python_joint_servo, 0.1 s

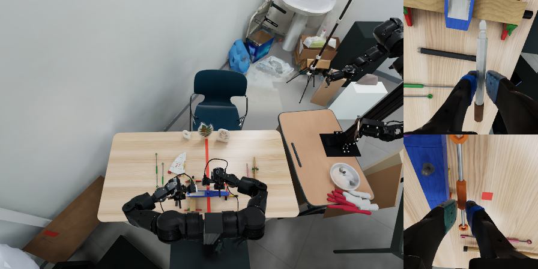R joints 50 23 -79 81 48 31 -82, 254 -83 80, -4 -10 -99, 100 -2 -4, 8. L joints -39 -56 68 115 -52 -27 76, 193 141 131, -1 -9 -100, -99 -13 2, 9. Camera -97 46 1329, 49 -3 -87, -4 -100 1
right.servo_j([0.869, 0.403, -1.387, 1.407, 0.830, 0.534, -1.423])
right.gripper.move(0.008)
left.servo_j([-0.688, -0.983, 1.194, 2.000, -0.906, -0.468, 1.321])
left.gripper.move(0.009)

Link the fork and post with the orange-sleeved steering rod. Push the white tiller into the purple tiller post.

right.servo_j([0.861, 0.386, -1.402, 1.362, 0.804, 0.563, -1.393])
right.gripper.move(0.000)
left.servo_j([-0.705, -0.975, 1.205, 2.025, -0.911, -0.527, 1.334])
left.gripper.move(0.000)
